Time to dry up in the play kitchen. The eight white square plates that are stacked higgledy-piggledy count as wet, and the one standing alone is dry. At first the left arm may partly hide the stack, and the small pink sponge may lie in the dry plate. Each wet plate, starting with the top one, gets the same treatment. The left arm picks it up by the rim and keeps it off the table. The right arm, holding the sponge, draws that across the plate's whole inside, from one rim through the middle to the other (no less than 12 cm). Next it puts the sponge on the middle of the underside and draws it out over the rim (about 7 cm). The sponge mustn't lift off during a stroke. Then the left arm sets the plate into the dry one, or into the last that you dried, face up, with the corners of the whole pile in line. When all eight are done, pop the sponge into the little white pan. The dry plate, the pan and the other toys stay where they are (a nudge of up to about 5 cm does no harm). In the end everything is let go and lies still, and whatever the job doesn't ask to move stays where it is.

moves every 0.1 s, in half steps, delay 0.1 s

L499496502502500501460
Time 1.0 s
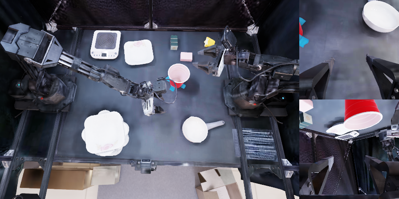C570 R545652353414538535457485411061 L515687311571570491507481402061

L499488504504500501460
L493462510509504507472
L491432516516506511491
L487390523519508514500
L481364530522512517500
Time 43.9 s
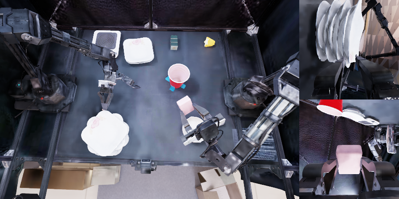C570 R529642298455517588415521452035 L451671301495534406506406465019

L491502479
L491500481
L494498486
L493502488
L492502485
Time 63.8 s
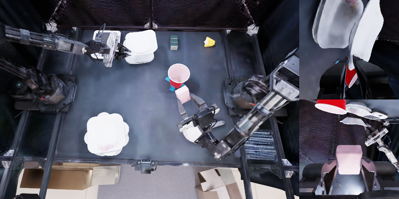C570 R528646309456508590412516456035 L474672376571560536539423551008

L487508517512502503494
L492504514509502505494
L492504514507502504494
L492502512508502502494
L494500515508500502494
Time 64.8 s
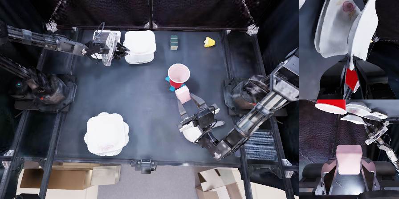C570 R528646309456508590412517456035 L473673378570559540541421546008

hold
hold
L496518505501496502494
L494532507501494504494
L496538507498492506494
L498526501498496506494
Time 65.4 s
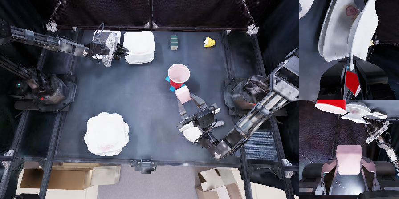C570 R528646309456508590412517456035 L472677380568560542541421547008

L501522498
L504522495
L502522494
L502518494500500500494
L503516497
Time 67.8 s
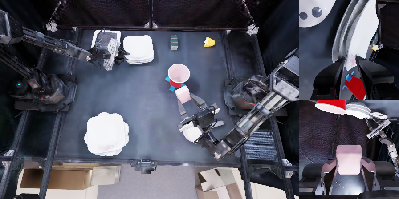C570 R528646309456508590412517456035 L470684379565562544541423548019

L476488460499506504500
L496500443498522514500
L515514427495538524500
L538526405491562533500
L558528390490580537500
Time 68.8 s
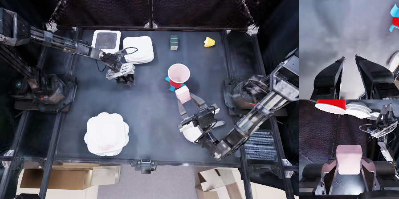C570 R528646309456508590412517456035 L478692339548585480585449489019

L510460376472608496500
L496446389468608489500
L488436395463608483500
L478424409457606475500
L473416420452602472500
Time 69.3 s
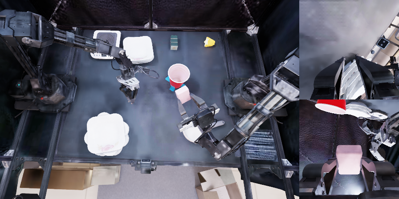C570 R528646309456508590412517456035 L477684313513574433549437440019

L468408439445598468500
L464404452441596465500
L466410472445580468500
L471420484449564473500
L483442493464540481500
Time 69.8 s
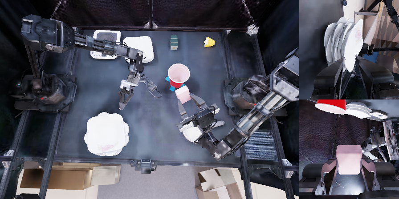C570 R528646309456508590412517456035 L468668301469544416491410456019

L495462496477522487500
L501474498488510490500
L504480499493504494500
L505482497495502495500
L505482497496502493500
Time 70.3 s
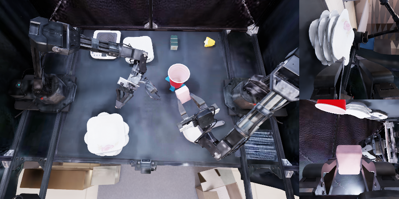C570 R528646309456508590412517456035 L466664301460536416482407469019

L504482499495500495500
L505486497497500495500
L502488499
L502492501
L500492500
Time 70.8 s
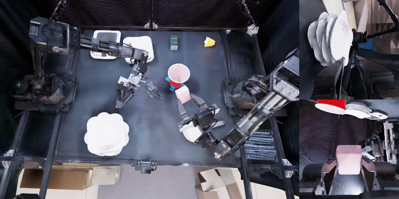C570 R528646309456508590412517456035 L467663301460535415481406471019

L500494500
L498496499
L501496498
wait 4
L500530500
L498560501
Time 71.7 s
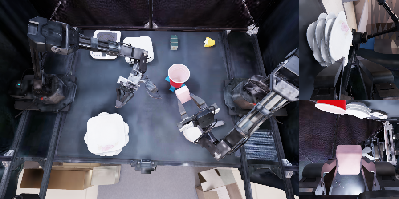C570 R528646309456508590412517456035 L467662301460536415479407471019

L498556501
L493560502498500506500
L491564504
L493552502500500506500
L486536490500500506500
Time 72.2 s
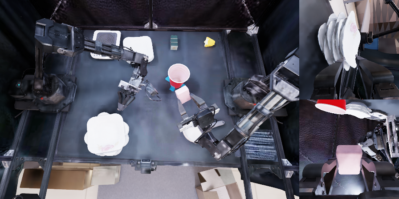C570 R528646309456508590412517456035 L467671300461536415476407471019

L481524478500500506500
L480518476500500506500
L482512476
L483506479
L485506481
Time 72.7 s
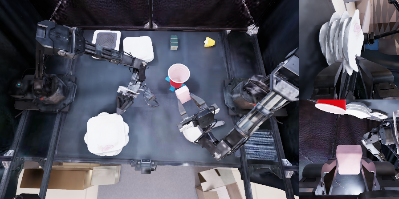C570 R528646309456508590412517456035 L465674296461536415478407471019

L486504484
L489504488
L488506490
L489508487
L489508487
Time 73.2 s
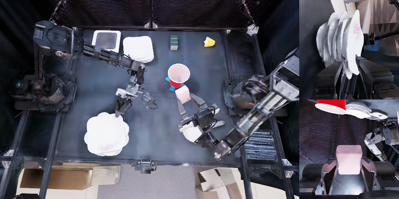C570 R528646309456508590412517456035 L464675294461536415478407470019

L490506491
L491504495
L490502497
L490502497
L494502498
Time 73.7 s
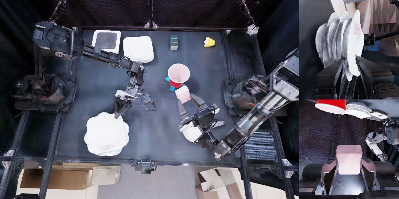C570 R528646309456508590412517456035 L463676293461536415478407470019

L497502497
hold
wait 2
L498500499498502501481
L498500499500502500481
L500502500500500500493
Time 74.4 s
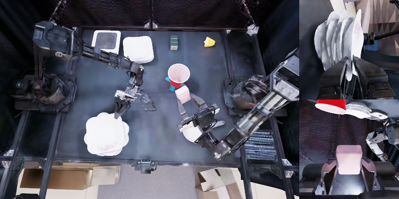C570 R528646309456508590412517456035 L462676292460536415478407471008

L501502502500498500494
L501502502500498500494
L503498503
L503492503
R501500498499500498490 L503474503
R497500495 L505456504
R483492481501502498490 L513428506507496498494
R469484462 L523412509512494495494
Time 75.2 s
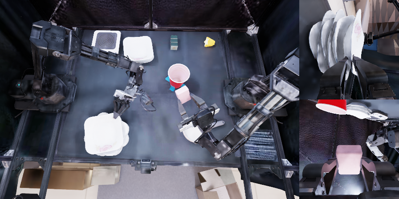C570 R528645309456508590412518456035 L462672292460536416480407470008

R451476445503504497490 L544394515530486488494
R439470431504506495490 L558384523548478485494
R435470428504508495490 L567384534562464480494
R437468430504510495490 L571388537569454476494
R441474446502510494490 L568402546570444472494
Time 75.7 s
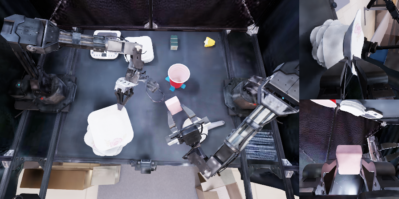C570 R517640296460508591412524459035 L471651297475563427483423439008

R443478461501510496490 L566412552569438468494
R442494500501510496490 L565426564567434463494
R436506534501510498490 L567434573566434458494
R435518567501510498490 L567442579561438453494
R434524585501510496490 L568444582561444447494
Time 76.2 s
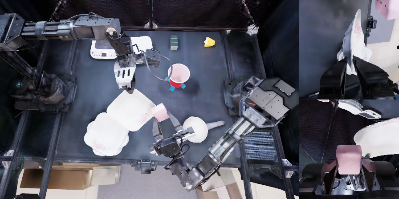C570 R505639292466508594411529465035 L484638309517593468509466406008

R445522578501508496490 L559456569551460452494
R456520567 L547466555542474462494
R473510542 L531478536526486476494
R486504521 L521484523515492484494
R493502510 L513486514507494490494
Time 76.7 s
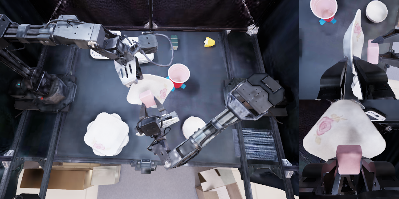C570 R496643305470509595411532469035 L492632319543590503525491404008

R496500507 L511488512502494492494
R498500506 L510486509502496492494
R496498505 L510486509502496492494
R498500506 L509490507502498494494
R498500506 L507492504
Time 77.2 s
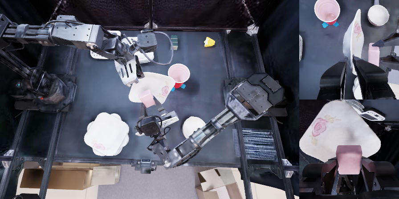C570 R496644305469508595411532468035 L493631320546589506526492404008

R499500504 L503494505
L503496503
L502496501
L502496501
L501496502
L502496501
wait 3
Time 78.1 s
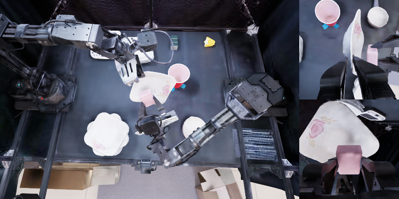C570 R496644306470508595410532469035 L494630320547588506526492404008

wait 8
R496502499
R492504498
R476510491501500498490
R458512486501500498490
R444518484501500496490
